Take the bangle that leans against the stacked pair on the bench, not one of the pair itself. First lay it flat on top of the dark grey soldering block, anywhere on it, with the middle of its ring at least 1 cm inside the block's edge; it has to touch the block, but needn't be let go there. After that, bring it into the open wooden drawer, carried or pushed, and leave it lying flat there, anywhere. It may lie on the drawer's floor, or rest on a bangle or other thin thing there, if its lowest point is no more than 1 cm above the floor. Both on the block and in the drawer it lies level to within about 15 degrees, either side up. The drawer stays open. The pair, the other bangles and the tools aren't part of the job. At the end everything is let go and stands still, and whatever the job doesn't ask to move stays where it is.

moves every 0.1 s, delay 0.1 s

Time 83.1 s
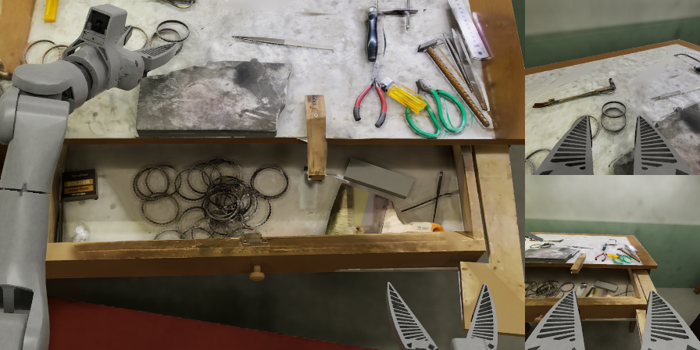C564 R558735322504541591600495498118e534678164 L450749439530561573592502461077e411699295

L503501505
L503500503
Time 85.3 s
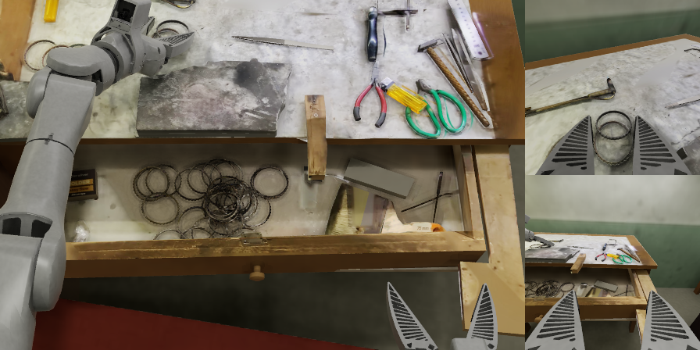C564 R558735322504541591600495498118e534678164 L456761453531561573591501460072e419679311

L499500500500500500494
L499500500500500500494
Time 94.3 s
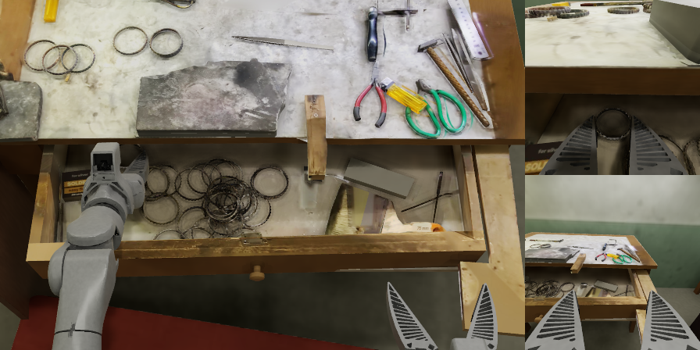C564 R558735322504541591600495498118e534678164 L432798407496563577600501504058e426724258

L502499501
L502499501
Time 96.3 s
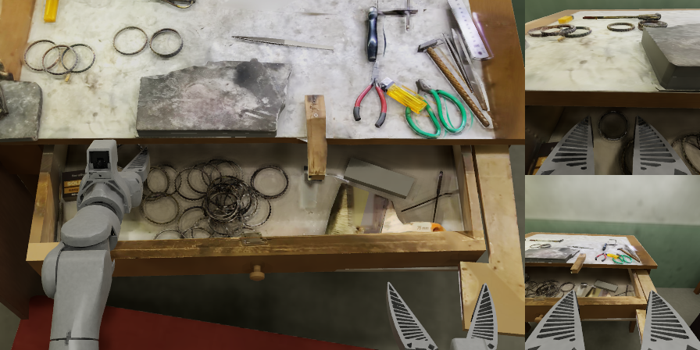C564 R558735322504541591600495498118e534678164 L433786400497563578600501504072e426726251

L499471457
L499471455
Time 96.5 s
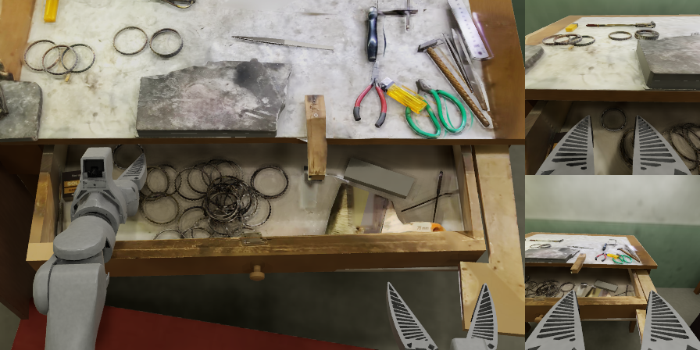C564 R558735322504541591600495498118e534678164 L433780393497563578600501504072e427727244

L499471455
L499484472
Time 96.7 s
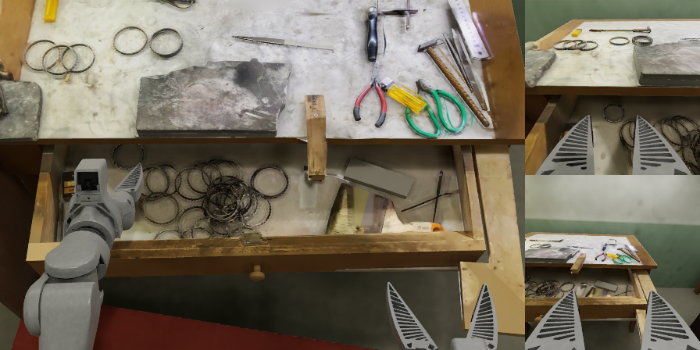C564 R558735322504541591600495498118e534678164 L433773383497563578600501504072e427727237

L498497489
L499500498
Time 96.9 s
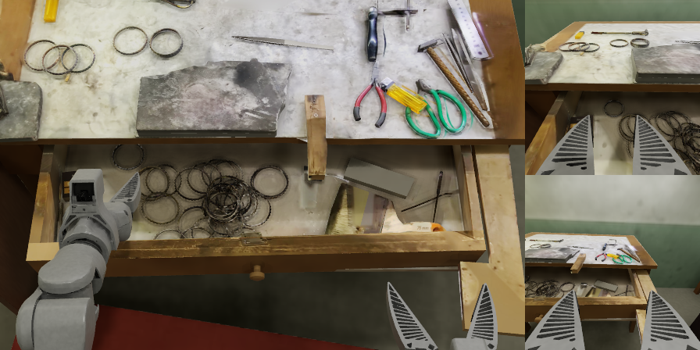C564 R558735322504541591600495498118e534678164 L433773382497563578600501504072e427727235

L499499499
L498499499
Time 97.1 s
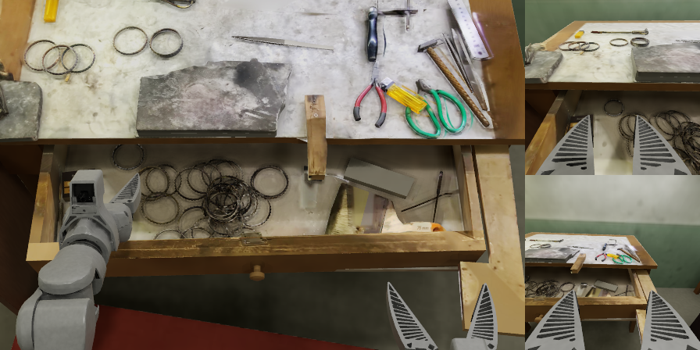C564 R558735322504541591600495498118e534678164 L433773382497563578600501504072e427727235

L498499499
hold
hold
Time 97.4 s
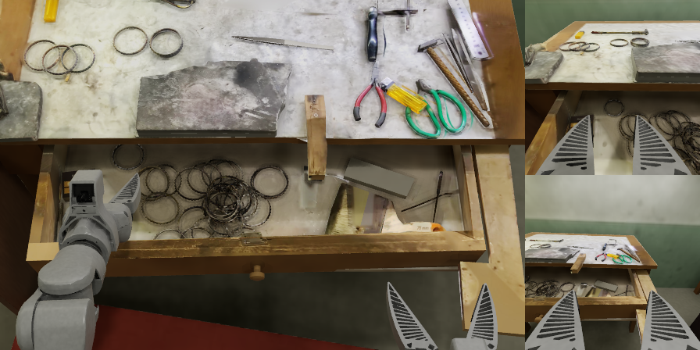C564 R558735322504541591600495498118e534678164 L433773382497563578600501504072e427727235

hold
hold
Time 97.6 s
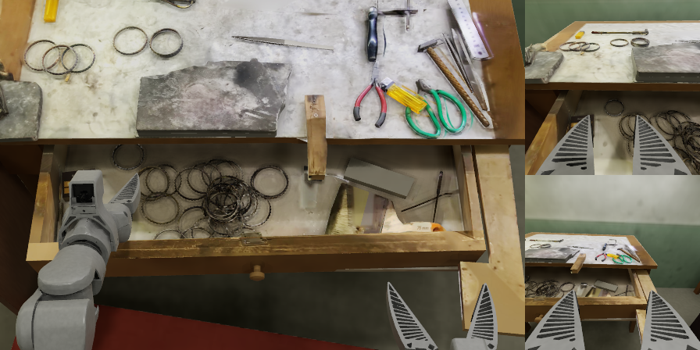C564 R558735322504541591600495498118e534678164 L433773381496563578600501504072e427727235

hold
hold
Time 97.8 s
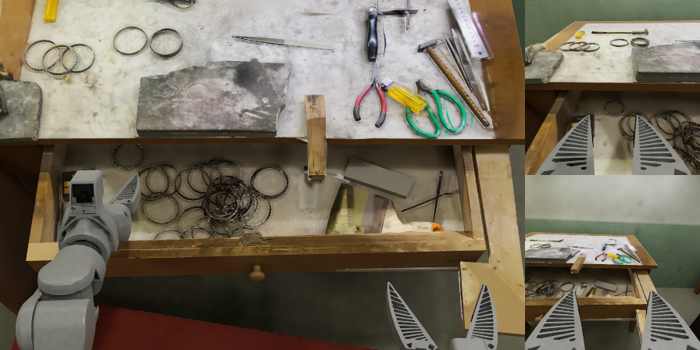C564 R558735322504541591600495498118e534678164 L433773381496563578600501504072e427727235

hold
hold
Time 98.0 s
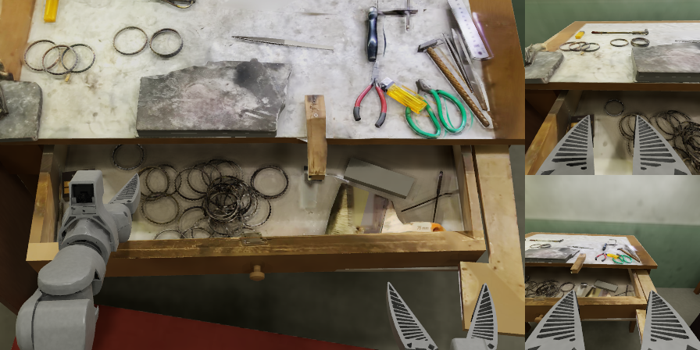C564 R558735322504541591600495498118e534678164 L433773381496563578600501504072e427727235

hold
hold
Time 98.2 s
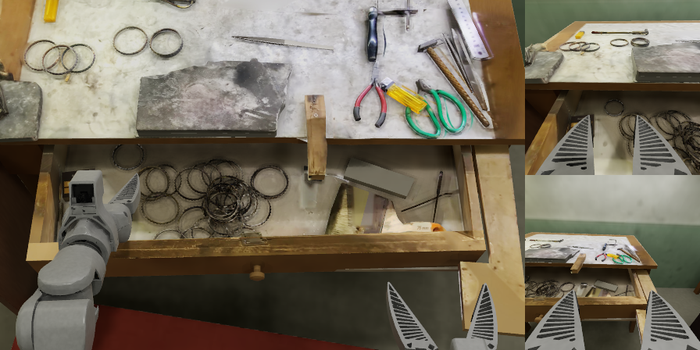C564 R558735322504541591600495498118e534678164 L433773381496563578600501504072e427727235

hold
hold
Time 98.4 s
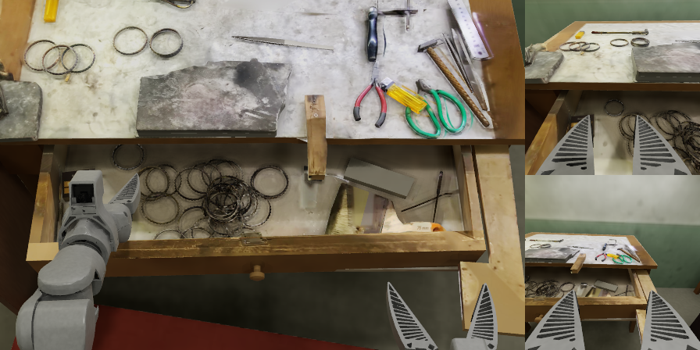C564 R558735322504541591600495498118e534678164 L433773381496563578600501504072e427727235

done
